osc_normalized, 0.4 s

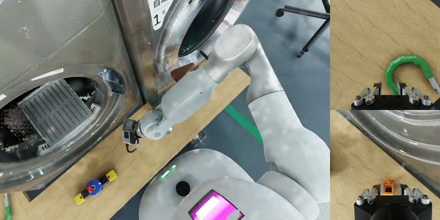R 449 44 271, 33 34 -88, 73 -68 1, 42. L 491 654 300, 16 -21 -97, 80 60 0, 36. Camera 203 13 1180, 23 -20 -95, -66 -75 0

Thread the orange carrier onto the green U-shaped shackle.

[-0.042, -0.034, 0.062, 0.302, -0.276, -0.001, 0.14, 0.002, -0.001, 0.007, 0.000, 0.000, 0.000, 0.26]
